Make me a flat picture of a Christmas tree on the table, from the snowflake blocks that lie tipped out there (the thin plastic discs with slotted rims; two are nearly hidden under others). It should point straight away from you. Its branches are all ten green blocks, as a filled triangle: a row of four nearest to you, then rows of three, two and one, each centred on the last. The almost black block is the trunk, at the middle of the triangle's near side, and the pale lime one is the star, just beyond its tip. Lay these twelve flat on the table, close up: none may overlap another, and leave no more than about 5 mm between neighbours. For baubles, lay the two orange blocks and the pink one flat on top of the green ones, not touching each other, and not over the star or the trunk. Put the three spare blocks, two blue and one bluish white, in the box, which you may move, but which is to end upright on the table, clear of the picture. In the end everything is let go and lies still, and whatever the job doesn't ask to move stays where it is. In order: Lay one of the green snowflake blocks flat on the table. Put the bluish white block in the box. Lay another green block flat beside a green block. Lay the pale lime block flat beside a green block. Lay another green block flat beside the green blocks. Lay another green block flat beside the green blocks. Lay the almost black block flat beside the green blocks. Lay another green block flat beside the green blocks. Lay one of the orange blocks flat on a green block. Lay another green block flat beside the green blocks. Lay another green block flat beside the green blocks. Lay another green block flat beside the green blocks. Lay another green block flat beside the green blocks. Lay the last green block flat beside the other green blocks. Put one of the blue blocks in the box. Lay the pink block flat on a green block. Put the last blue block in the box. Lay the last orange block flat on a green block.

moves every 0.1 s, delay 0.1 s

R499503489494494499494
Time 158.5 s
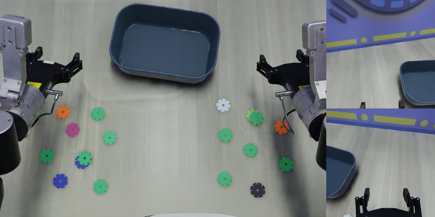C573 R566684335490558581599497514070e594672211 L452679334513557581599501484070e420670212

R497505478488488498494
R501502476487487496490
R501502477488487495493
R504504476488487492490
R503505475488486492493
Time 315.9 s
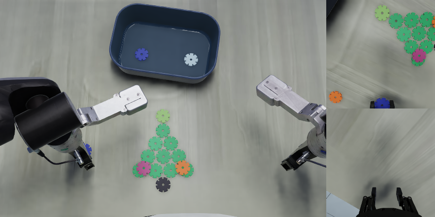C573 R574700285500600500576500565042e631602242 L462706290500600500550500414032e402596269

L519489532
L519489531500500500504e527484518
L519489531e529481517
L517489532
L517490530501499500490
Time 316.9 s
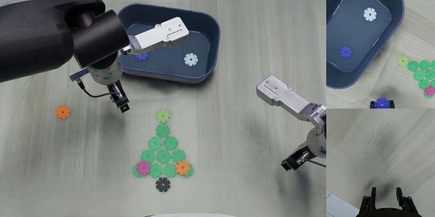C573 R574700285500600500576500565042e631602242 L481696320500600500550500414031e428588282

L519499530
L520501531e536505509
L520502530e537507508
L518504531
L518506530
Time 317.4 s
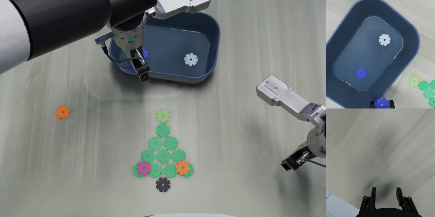C573 R574700285500600500576500565042e631602242 L491695336500600500550500414031e444591286

L518507529
L514517522
L509525514e519535502
L505527508e512535501
L507522505
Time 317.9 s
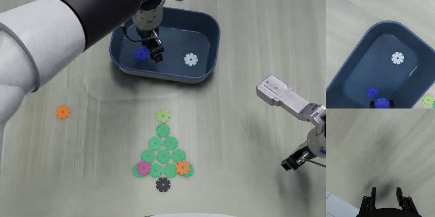C573 R574700285500600500576500565042e631602242 L497703346500600501550501414031e457602288

L506515504
L502513503
L501512502
L500511501
L500509501e501516498
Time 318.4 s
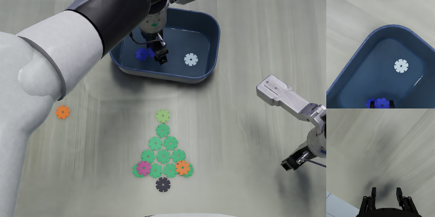C573 R574700285500600500576500565042e631602242 L499708348500600500550500414031e462610287

L500507501e500514499
L503509498
L500508501
L501508500
L500506500
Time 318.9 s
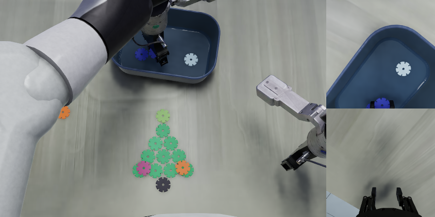C573 R574700285500600500576500565042e631602242 L499711349500600500550500414031e463614287

L499503500
hold
hold
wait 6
L500500500500500500514
L500500500500500500513
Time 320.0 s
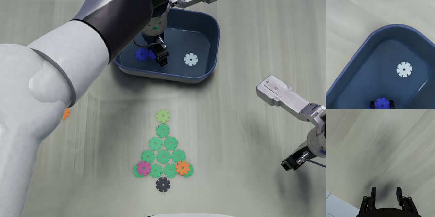C573 R574700285500600500576500565042e631602242 L499712349500600500550500414034e463615287

L500500500500500500509
hold
hold
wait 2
L497486498
L493472495
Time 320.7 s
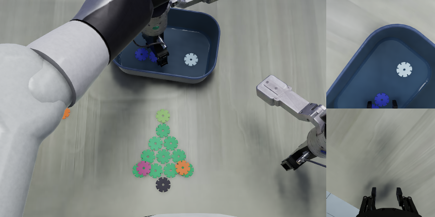C573 R574700285500600500576500565042e631602242 L499711347500600500550500413043e460612287

L484458493
L478455489
L473470486
L471486483
L470495480
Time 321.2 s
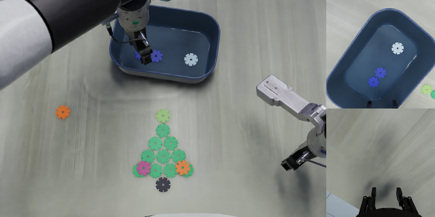C573 R574700285500600500576500565042e631602242 L487697341500600501550501413043e442598287

L471495481
L471497480e471481490
L471498480e475478489
L467501483
L469505482
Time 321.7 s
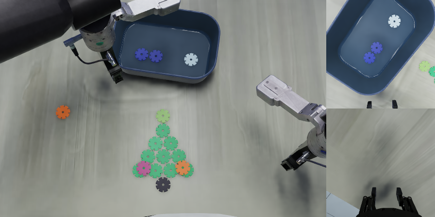C573 R574700285500600500576500565042e631602242 L472697331500600501550501413043e425593283

L471508481
L472511483
L473515483e481499490
L474517483e482501490
L474516483
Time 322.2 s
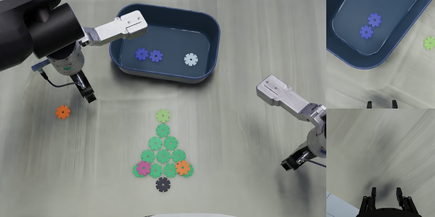C573 R574700285500600500576500565042e631602242 L459704322500600500550500413043e413593277

L477514485
L482513486
L486510490
L489508491
L491507493e488510493
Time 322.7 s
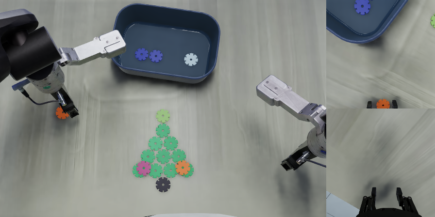C573 R574700285500600500576500565042e631602242 L450710316500600501550500414043e407595273

L492506494e489511493
L495504493
L496503495
L496503496
L495504495
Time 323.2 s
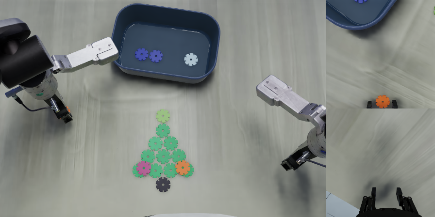C573 R574700285500600500576500565042e631602242 L447712314500600500550500414043e403597271

L495503496
L497502497
Le497505498
Le497505498
hold
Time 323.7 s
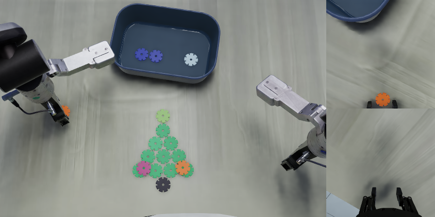C573 R574700285500600500576500565042e631602242 L445713313500600501550500414043e402598270

hold
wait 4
L501505500
L501509500
L500510500
L500507501
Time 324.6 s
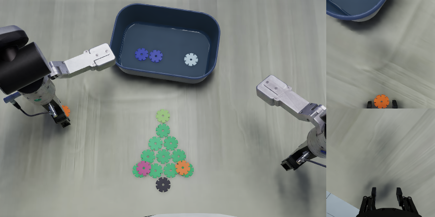C573 R574700285500600500576500565042e631602242 L445715313500600500550500414043e402600270

L500505501
L500505501
L500503501500500500481
L500501501500500500481
L500501501500500500488
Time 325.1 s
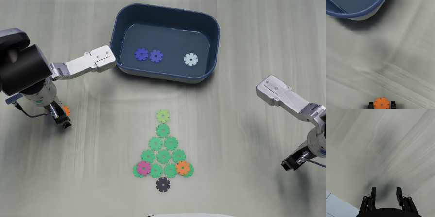C573 R574700285500600500576500565042e631602242 L445717313500600500551500414032e403601270

L500501501500500500493
L500501501500500500493
L500501500500500500494
L506490499500500500504
L511479498500500500490
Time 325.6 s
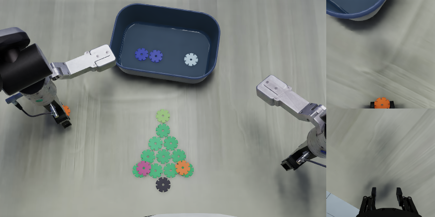C573 R574700285500600500576500565042e631602242 L446716312500600499551499414032e403601270

L509482501
L503493502501500500504
hold
hold
L500499500500500500490
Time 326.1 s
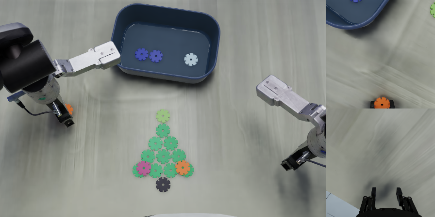C573 R574700285500600500576500565042e631602242 L448712313500600500551500414032e403599270

hold
L514497497500500500504
L529495493
L535496491
L534498490499501500490
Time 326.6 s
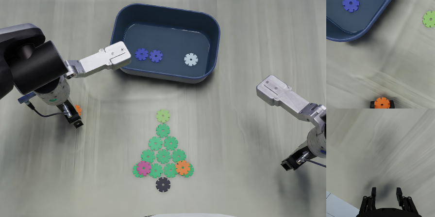C573 R574700285500600500576500565042e631602242 L457710311500600500551500414032e406600273

L535500491e521498515
L536501491500502499504e525494516
L534500493
L534500492
L536501490500501500490
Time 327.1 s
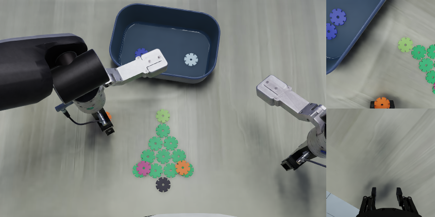C573 R574700285500600500576500565042e631602242 L474710307500600500551500414032e416600279

L535501491e533493515
L536501492500500500504e536490514
L532499496
L531501495
L530502495
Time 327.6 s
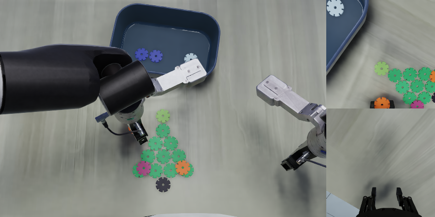C573 R574700285500600500576500565042e631602242 L492710302500600500551500414032e430599285

L526503494500501500490e527497506
L521503496e523496504
L513501499501501501504
L509504500
L507507500500500500490
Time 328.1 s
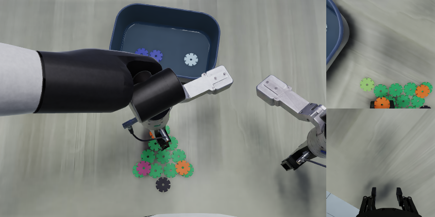C573 R574700285500600500576500565042e631602242 L501711300500600500550500413032e439599287

L505508499
L504507499500500500504
L503505500
L502506501
L502508501501500500490
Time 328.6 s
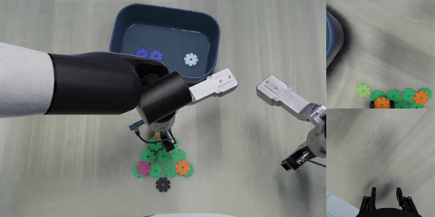C573 R574700285500600500576500565042e631602242 L503714300500600500550500413032e442601288

L501508500
L500505500500500500504
L500502501
hold
L500501501500500500490
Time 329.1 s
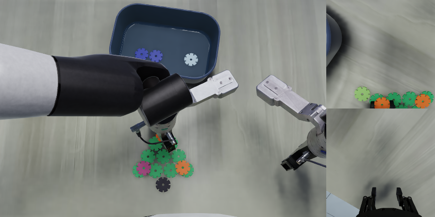C573 R574700285500600500576500565042e631602242 L504715299500600500550500413032e442602288

hold
L500501500500500500504
hold
hold
L500501500500500500490
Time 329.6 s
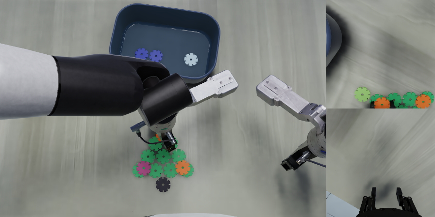C573 R574700285500600500576500565042e631602242 L504716300500600500550500413032e442602288

L500500500500500500514
L500500500500500500513
L500500500500500500509
hold
hold
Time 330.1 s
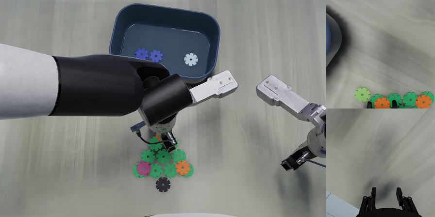C573 R574700285500600500576500565042e631602242 L504716300500600500550500413043e441601288

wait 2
L499490500
L497480499
L488466495
L480458491
L475458489
L472460487
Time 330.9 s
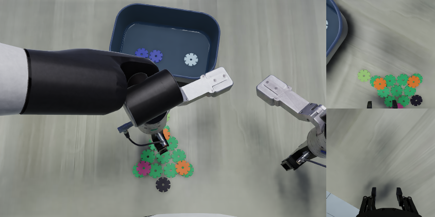C573 R574700285500600500576500565042e631602242 L497701295500600499550499413043e435592285

L483476493
L495491500
hold
hold
hold
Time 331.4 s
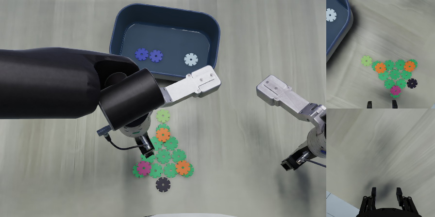C573 R574700285500600500576500565042e631602242 L492695293500600500550500413043e428586282

hold
hold
hold
hold
hold
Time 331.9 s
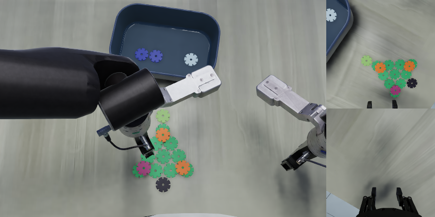C573 R574700285500600500576500565042e631602242 L492695293500600500550500413043e428585282

hold
hold
hold
hold
hold
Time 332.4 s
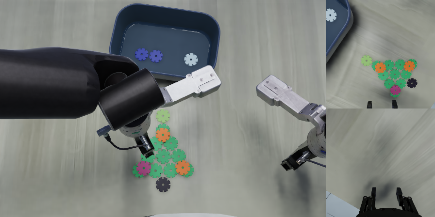C573 R574700285500600500576500565042e631602242 L492695293500600500550500413043e428585282

done
